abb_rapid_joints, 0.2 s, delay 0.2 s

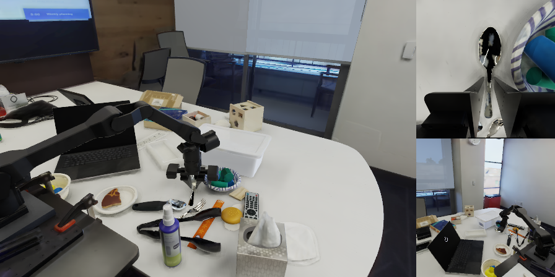R joints -24 166 128 -46 -6 -49, 493 -195 18, 13 6 -99, 43 -90 0, 16. Camera -146 -633 616, 77 45 -45, 51 -86 0
MoveAbsJ [-23.5,166.4,128.4,-46.4,-6.2,-48.8], vmax, fine, tool0;
g_MoveTo 16.0;

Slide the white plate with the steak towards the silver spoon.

MoveAbsJ [-23.5,163.6,127.3,-47.9,-6.3,-48.8], vmax, fine, tool0;
g_MoveTo 21.1;
